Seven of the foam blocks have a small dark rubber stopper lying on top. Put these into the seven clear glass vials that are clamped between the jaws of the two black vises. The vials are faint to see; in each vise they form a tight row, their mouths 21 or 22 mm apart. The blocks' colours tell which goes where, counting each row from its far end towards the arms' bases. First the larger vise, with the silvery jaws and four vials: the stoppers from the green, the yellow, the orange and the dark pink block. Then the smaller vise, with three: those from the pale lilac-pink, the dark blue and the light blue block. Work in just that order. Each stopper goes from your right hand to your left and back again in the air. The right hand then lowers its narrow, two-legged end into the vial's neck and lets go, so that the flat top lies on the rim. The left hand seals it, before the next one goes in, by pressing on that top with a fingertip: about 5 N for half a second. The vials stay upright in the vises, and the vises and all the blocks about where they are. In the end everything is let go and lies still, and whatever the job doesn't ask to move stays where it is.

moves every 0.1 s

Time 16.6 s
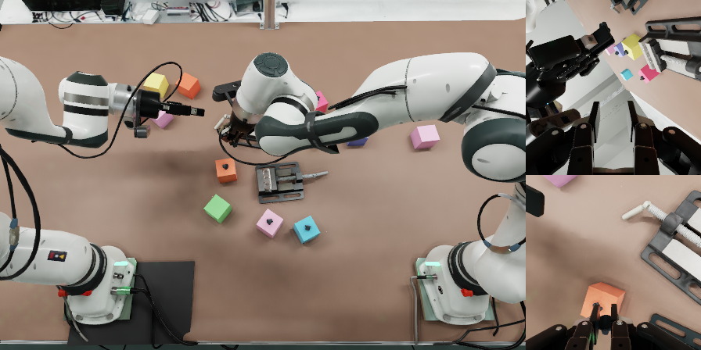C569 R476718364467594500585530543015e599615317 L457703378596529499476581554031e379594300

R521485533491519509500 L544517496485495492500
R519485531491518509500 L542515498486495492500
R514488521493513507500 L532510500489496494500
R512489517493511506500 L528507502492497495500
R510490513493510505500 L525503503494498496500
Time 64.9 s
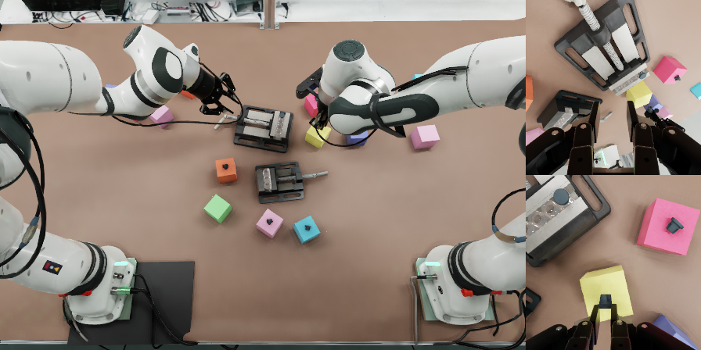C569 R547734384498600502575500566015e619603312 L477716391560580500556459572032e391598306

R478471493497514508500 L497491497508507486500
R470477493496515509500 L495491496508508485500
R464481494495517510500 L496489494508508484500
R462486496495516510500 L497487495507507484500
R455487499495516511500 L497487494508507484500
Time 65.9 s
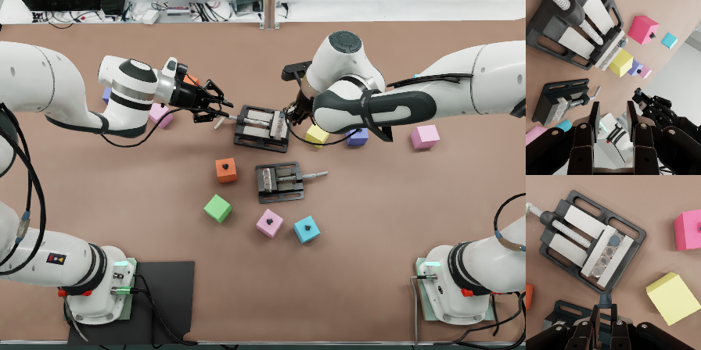C569 R523720379478598504592519533015e616601307 L473713386585553500544429554032e385597306

R444493504492516513500 L501488496510504483500
R441494505492516514500 L503488497510504482500
R444496506492515513500 L505490498510504483500
R443495506491516513500 L507493501510503483500
R443495506491515513500 L509496505510502483500
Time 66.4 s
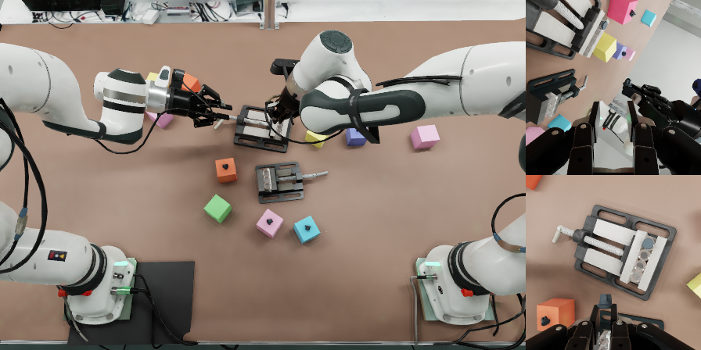C569 R508715378468594504594532514015e613602309 L474710382593536500533417545032e383597308

R445495507491514513500 L510498507510502483500
R457498508492510510500 L508499508507501487500
R462500508492509509500 L510500510506501489500
R465500509493509509500 L512499512505500491500
R466500508493508509500 L515497513505500492500
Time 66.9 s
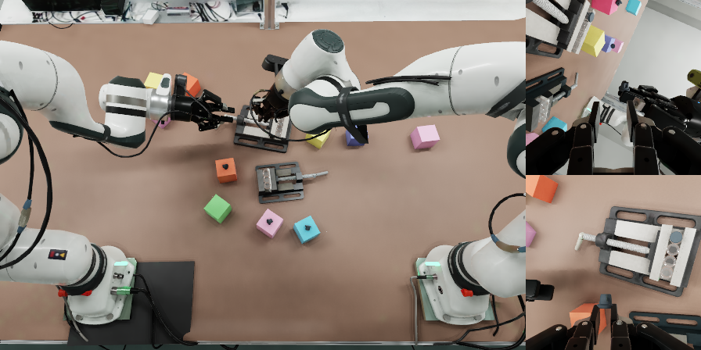C569 R497712377460592504592540501015e611605310 L477711381597526499524411539032e383600313

R467501507494507508500 L515497514504499493500
R470502507494506507500 L515497513504500493500
R472502508494505507500 L515498512504500494500
R474503508494505507500 L515498512504500494500
R475503509494505506500 L514498512503499494500
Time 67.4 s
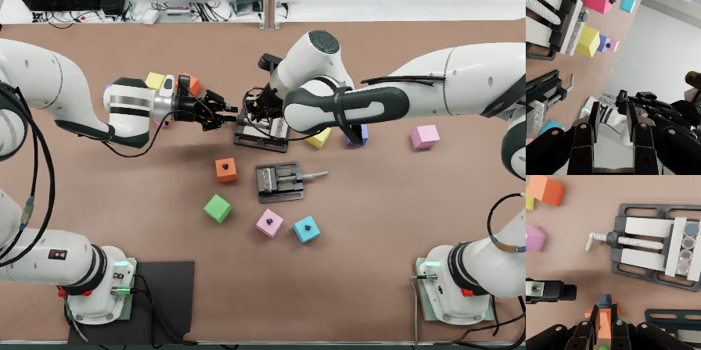C569 R492710377457590504590543494015e609606311 L479711382597522500521409537032e383601315

R475503508495505506500 L515498511503499494500
R476503508495504506500 L513498511503500495500
R479504508496503505500 L511498511503500495500
R482505509496502505500 L510497511503500496500
R484506509496502504500 L509497511503499496500
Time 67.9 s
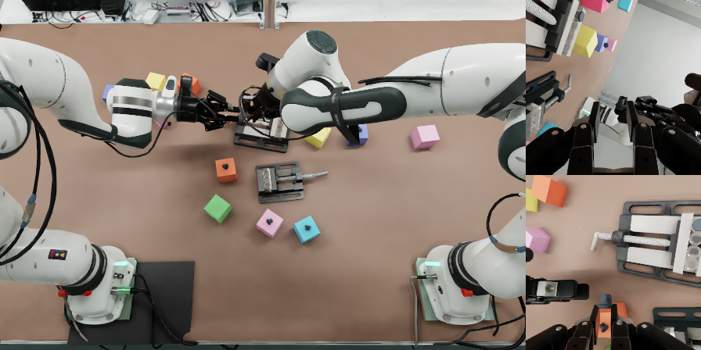C569 R490710377455589504589545492015e608607312 L480711382598521500519409536032e384602317

R485506509496502504500 L508497511502499496500
R485506509496502504500 L508497510502499496500
R487506509497501504500 L507498509502500497500
R490505507498500503500 L505499507
R493504505 L502500505
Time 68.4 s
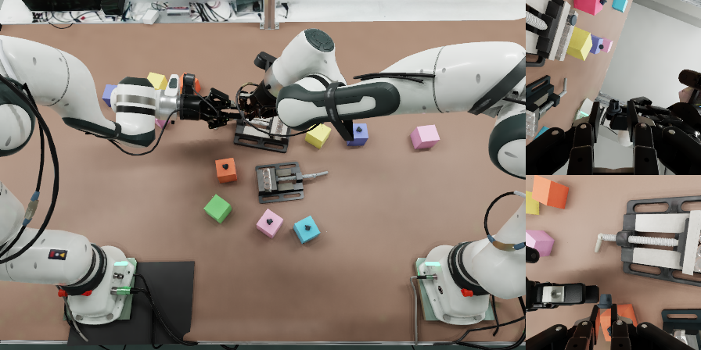C569 R487711379453588502587547487015e607609315 L483711384598518500517408534032e384604318

R497501502 L499499502
R499498499 L498499500
R501496498 L497498499
R502497497 L498498499
R503498498 L498499498
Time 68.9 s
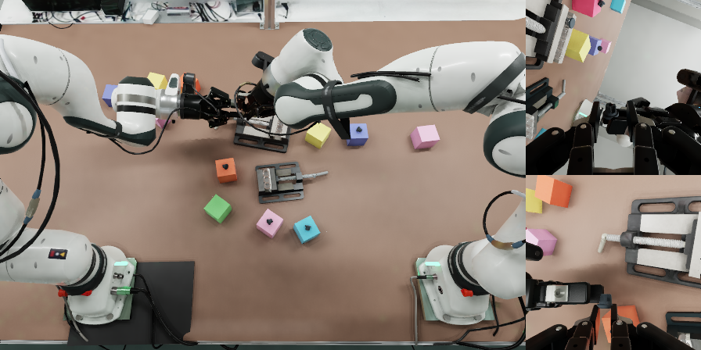C569 R485712379451587501587548489015e606610316 L483711385599517501516407534032e384604320

R504498498 L499499498
R505498499 L499499497
R505498499 L499499497
R505498499 L499499497
R505498499 L498499498
R505499499 L503500500
R505499498 L507501501500501500500
R505501498 L509501502
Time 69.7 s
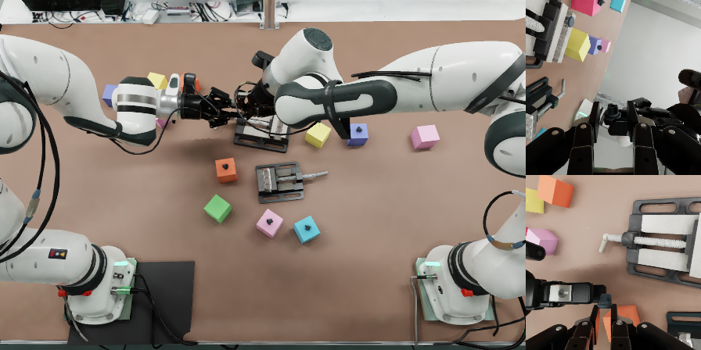C569 R485711379451587502587549489015e606610316 L483711385599517500516407534032e384604320

R505501498 L511502503
R504501499 L512503504
R502501500 L513504505
L513505506
L513507506
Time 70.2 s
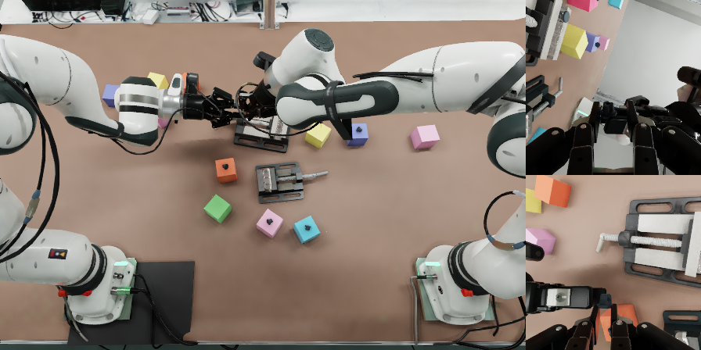C569 R486711379452588502587548489015e607609315 L486709384599516499515407534032e384604319

L512508507
L512509507
L511509508
L511509508
L510509508
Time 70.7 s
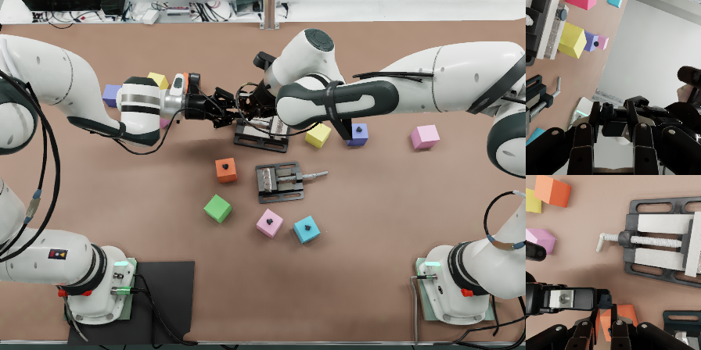C569 R486711379452588502587548489015e607609315 L487709383599515499515407534032e384605320

L509509508
L508509508
L508509508
L507508506
L505507504
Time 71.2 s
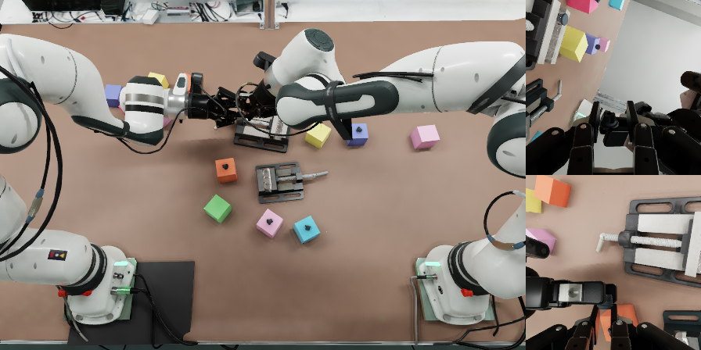C569 R486711379452588502587548489015e607609315 L489711385599517500516407534032e385605321

L502504503
L499502502
L497500501
L497499500
L498498499
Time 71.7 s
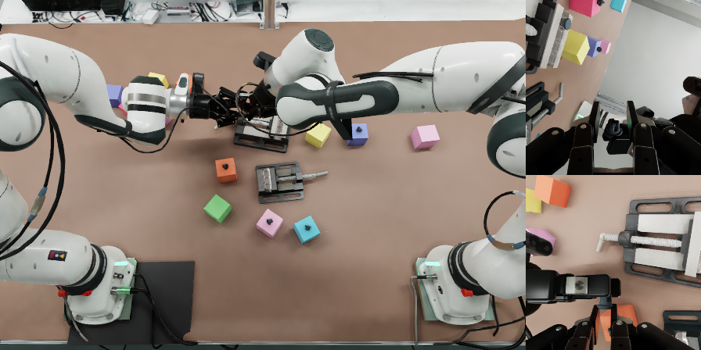C569 R486711379452588502587548489015e607609315 L489712386599517500516407534032e386607322

L499498498
L499497497
L499497497
L499497498
L499497498
L499497498
L499497498
L499497498
L499498498
L499499497
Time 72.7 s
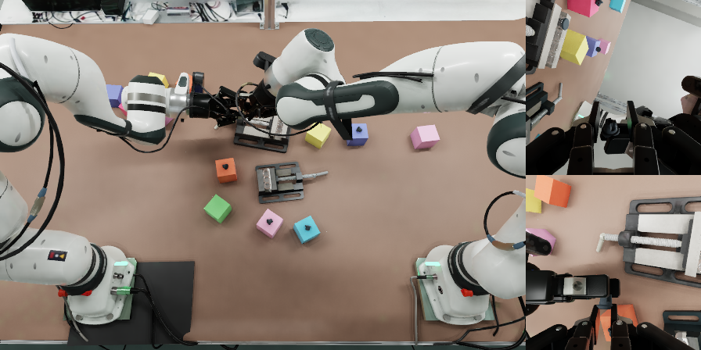C569 R486711379452588502587548489015e607609315 L489711386599517500516407534032e386606322

L499500497
L499501497
L499500498
hold
hold
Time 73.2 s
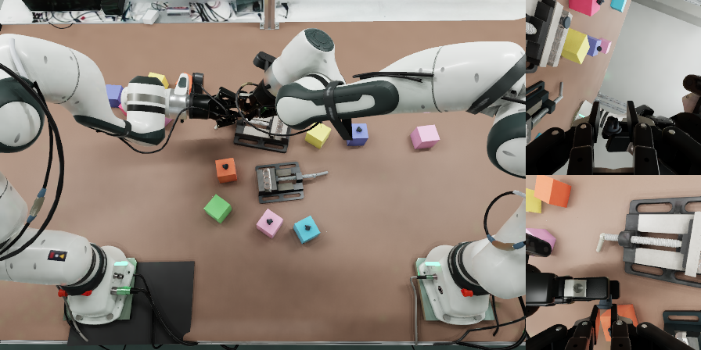C569 R486711379452588502587548489015e607609315 L489712385598517500516407534032e386606322

hold
hold
L500500500500500500479
L500500500500500500479
L500500500500500500482
hold
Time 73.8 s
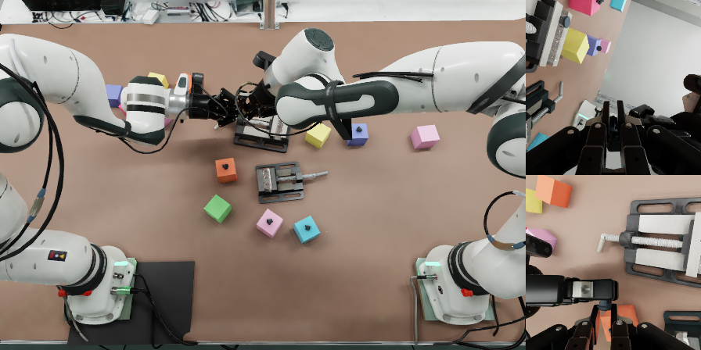C569 R486711379452588502587548489015e607609315 L489712385599517500516407534010e386606321

hold
hold
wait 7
R500501500500500500515
R500501500500500500515
R500501500500500500514
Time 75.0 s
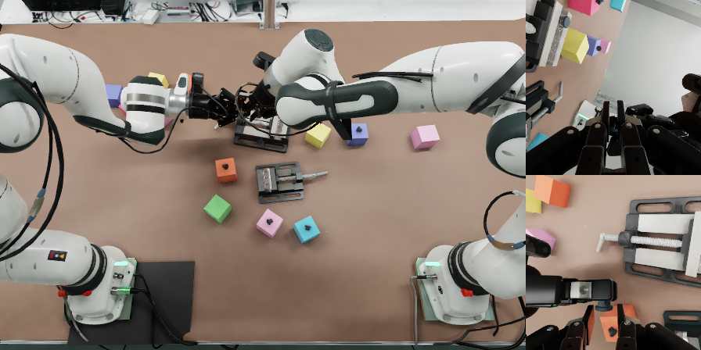C569 R486712379452588501587548489029e607610315 L489711385599517500516407534011e386606321

hold
R500498500
R500497501
R500497501
R500497500
hold
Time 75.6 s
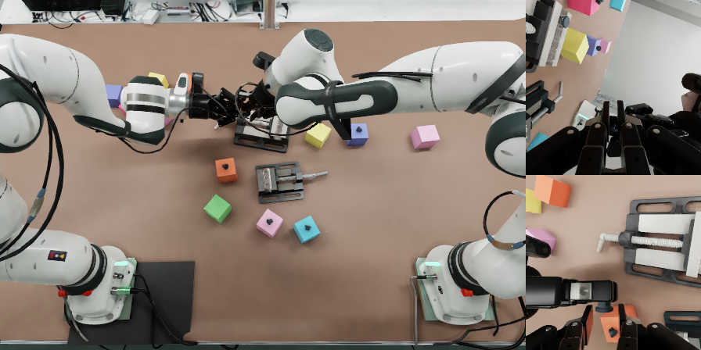C569 R486711379452588501587548489030e607610315 L489711385599517500516407534011e386606321

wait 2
R502497499
R504495499
R507489499
R510484499
R514478499
R517475498
R515478498500498492508 L500501500485498500500
R512482499500495486508 L500501500470495500500
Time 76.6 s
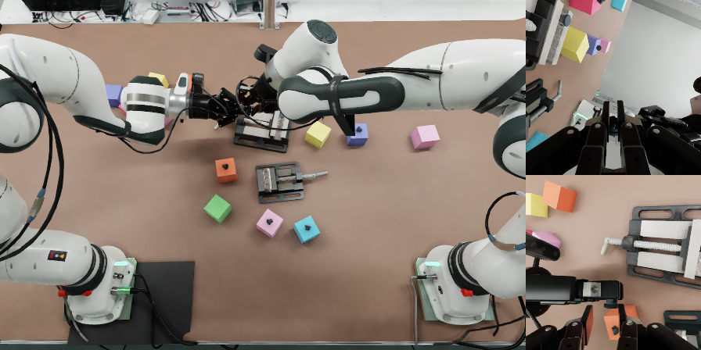C569 R487706381452588503587548489031e608608314 L489711385599517500516408536011e386606321

R508486503501494480508 L500501500458493499500
R502488508501493478500 L500501501453492499500
R498491511501493478500 L499501501451492500500
R493495514501493479500 L499501502450491500500
R492502514500495485500 L498502502450491500500
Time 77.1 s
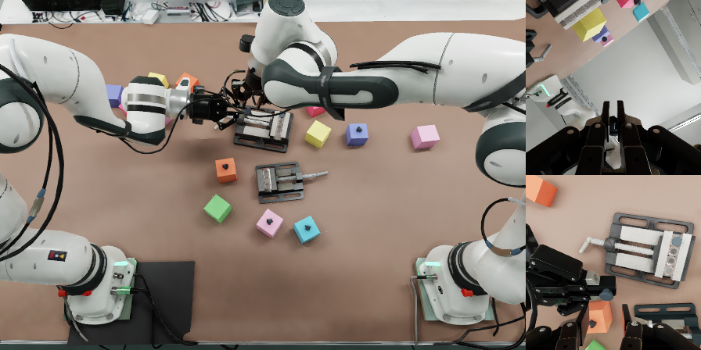C569 R489699381478598501598522499038e602611313 L490711385599517499509449585011e386606321

R492506512500497491500 L498502503450491500500
R494514510499499496500 L497502503465494500500
R498518508 L497503503479496500500
R500516505 L496503503491498500500
R501514504 L497503503495499500500
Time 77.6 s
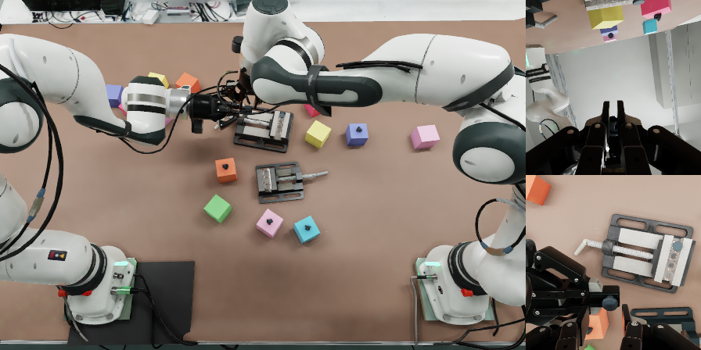C569 R488703383482598499598518500038e597616316 L490711385599517499504481598011e386606321

R499512504 L497504503497499500500
R499511504 L497504503
R498511504 L497504502
R498511504 L498504501
R498511504 L499504500
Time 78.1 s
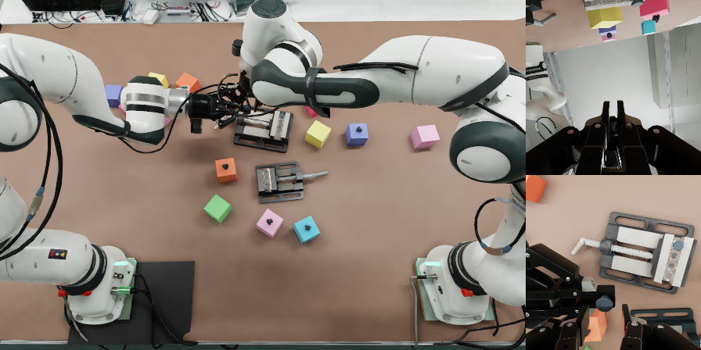C569 R488706383483599499599517500038e597617317 L489711386599516500503483599011e385606322

R498511504 L500503500
R498509504 L501502500
R499507504
R499505504
R500504504
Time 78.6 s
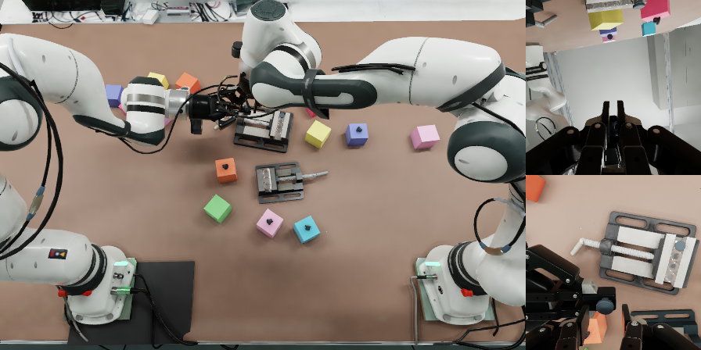C569 R487707383483599499599517500038e596618317 L489712385599516500503484599011e385606322

R499504504
R499504504
R499504503
R499503502
R499501501
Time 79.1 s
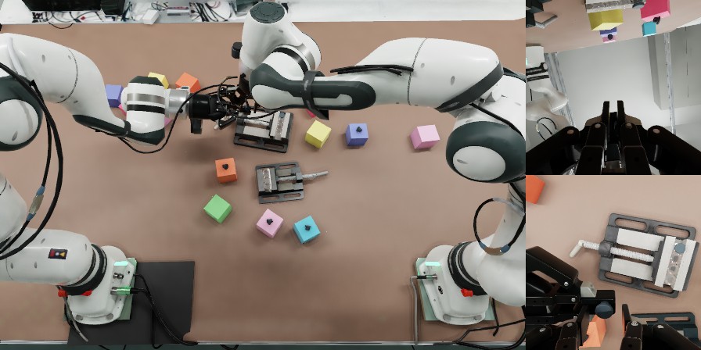C569 R487709383484599500599516501038e596618317 L489711385599517500503483599011e385606322

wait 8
R500500500
hold
hold
hold
hold
R501500499500500499477
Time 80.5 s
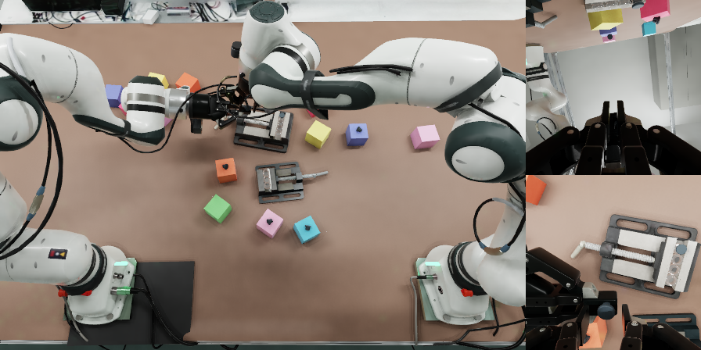C569 R487708384483599500599517500038e596619317 L489711386599517500503483599011e385606322

R501500499500500499477
R501500499500500499477
R501499500500500500492
R501500500
hold
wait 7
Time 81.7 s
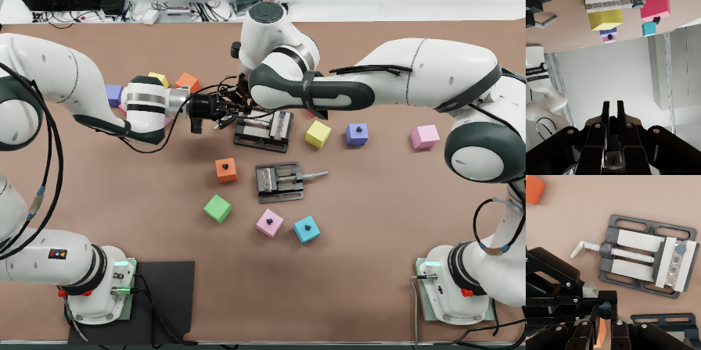C569 R487708384484599500599516500015e596619317 L489711386599517500503483599011e385606322

L500500500500500500521
L500500499500500500521
L500500499500500500518
L499500500500500500505
hold
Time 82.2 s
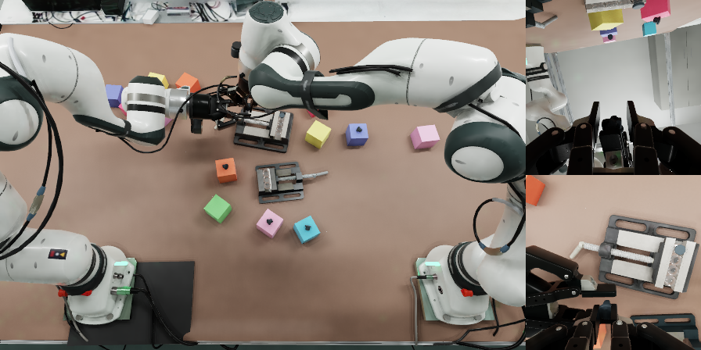C569 R487708384484599500599516500015e596619317 L489712386599517500503483599032e385606322

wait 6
L495499499
L490498499
L476495499
L463492499
R512507503499502499500 L455488497500500503500
R524514508498504498500 L451484495501500506500
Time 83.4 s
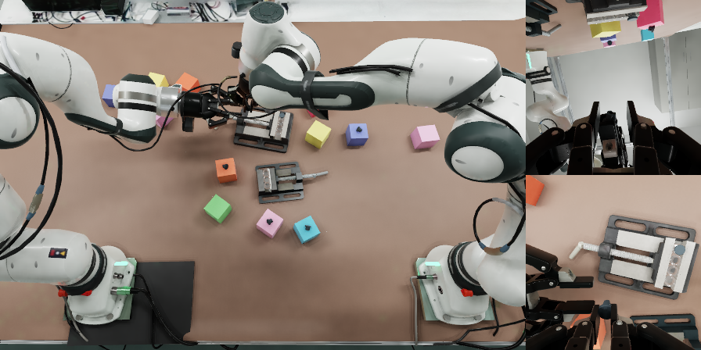C569 R488709384484599500599516500015e596619318 L480713388598520499504483598032e383606322

R524514508498504498500 L462483492501500506500
R530517510498506497500 L473483490502500509500
R534517510498507497500 L482487489502501512500
R537518510497507496500 L485492490503501515500
R540521511497508496500 L487496493503500517475
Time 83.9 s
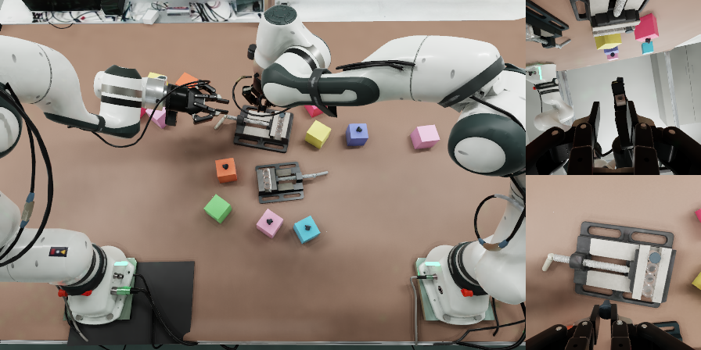C569 R499718389488599498599512493015e599618320 L471711388594533499508482598030e381600314

R541522511498509496500 L490499495503500517475
R541523511498510496500 L492502495503500517477
R531515506499508497500 L495501494502501513494
R523521503499507497500 L497503496502501513500
R515527501499506497500 L498504498503501514500
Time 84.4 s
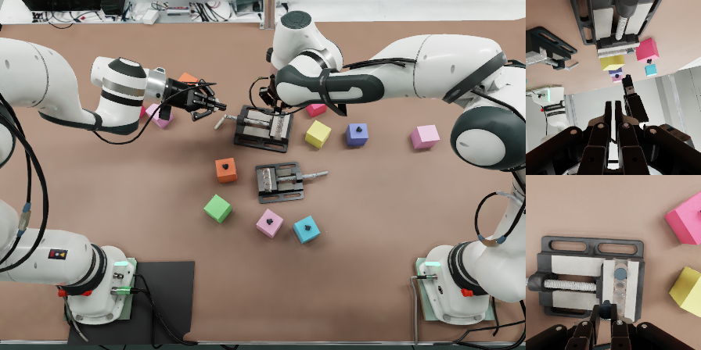C569 R511728393492600496599508485015e602619322 L469713389587550499513481597006e383598309

R512536500499506497500 L499505501503501515500
R507530501499505498500 L501501501503500511495
R502525502500503499500 L503502502503501514514
R498519502 L503505503503502518500
R497514502 L504507505503502522500
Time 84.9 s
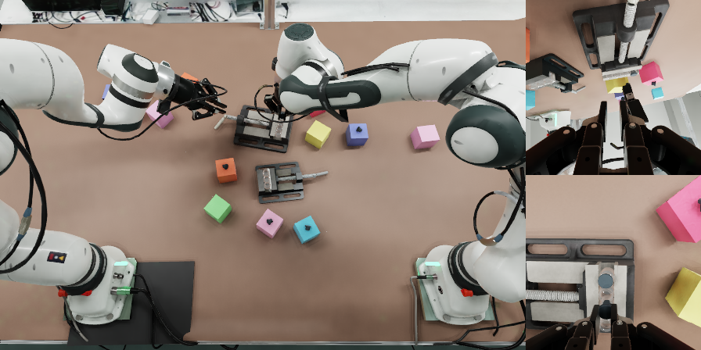C569 R514736393493600495598506482015e601620324 L469717390574567498519481596018e386597307

R497511502 L507507507504502523490
R497508503 L509508508504503524486
R497506503 L509510508504503523488
R497505504 L508513510503503523500
R497505504 L507516511502503523500
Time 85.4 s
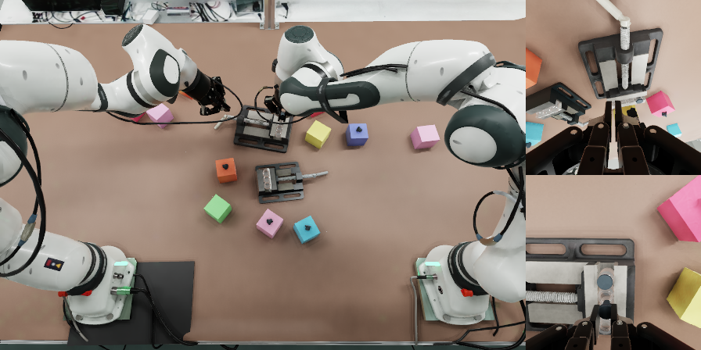C569 R515738393493600495598506482015e601621324 L471720392548588500530484594006e390598306

R497505503 L506519513502503523500
R497504503 L507519513501503523495
R496504503 L507515509500503516514
R496503503 L506514507498503515500
R496501503 L503512506498503514500
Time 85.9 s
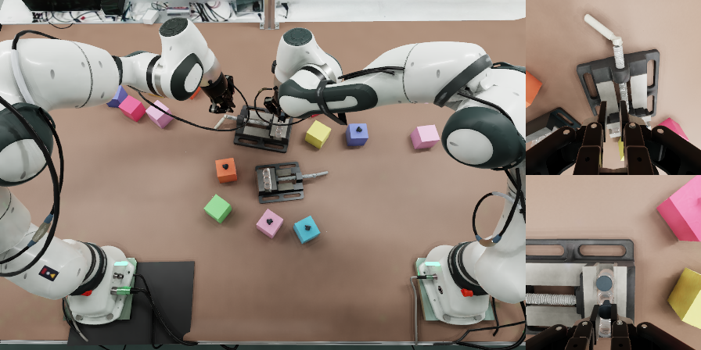C569 R514739393494600496598506481015e600621324 L473724395526596502536488593016e396601310

R497499503 L501511506498503515490
R498499504 L502511506498503515486
R499499503 L503511505498502515488
L503511505498502515500
L503510505498502513500
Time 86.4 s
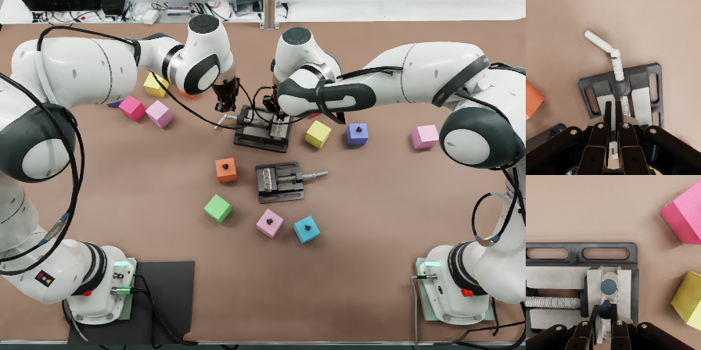C569 R513739394493600497598506480015e600622324 L474727397506600502541496591006e402605314

R501500498 L502508503498502509500
R501499498 L500506502498501506495
R502499498 L497504501498500503514
R501499498 L496502500498500503500
R501499498 L496501498498500502500
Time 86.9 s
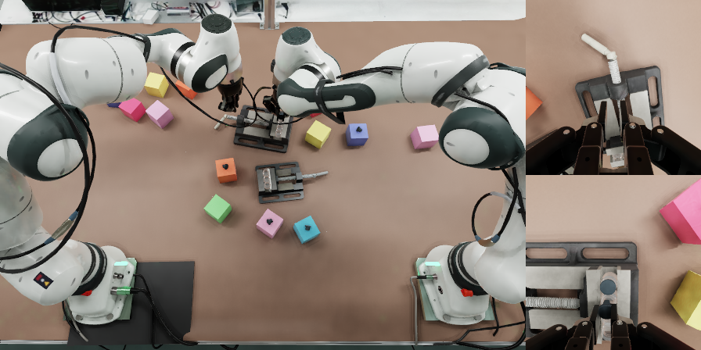C569 R514739394493600496598506480015e599622324 L475729399502600502542498591016e405608315

L497501497498500502490
L498502498498500501486
L499502499499500501488
hold
hold
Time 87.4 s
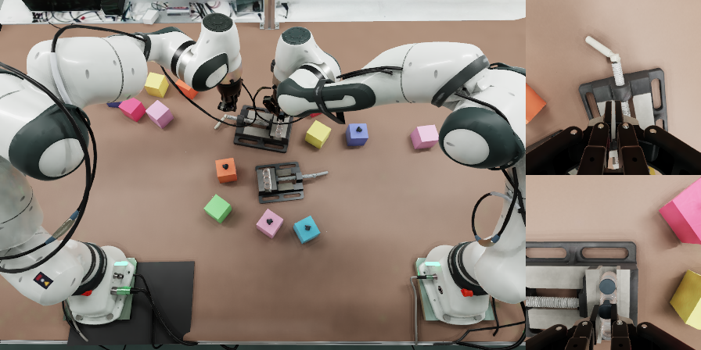C569 R514739394494600496598506480015e599622324 L474729398500600500542500591006e406608315

hold
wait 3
R500501500499500500500
R500503499
R499504499
R499505500
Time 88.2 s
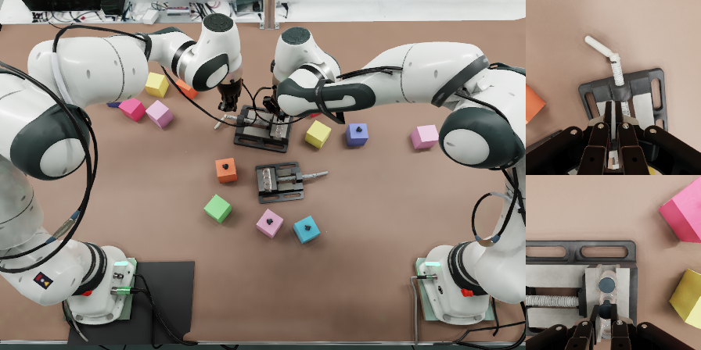C569 R514739393494600496598505481015e599622324 L474729398500600500542500591006e406608316

R499506500
R499506500
R499506500
R499506500
R498506500
R498505500
R498504501
R498502501
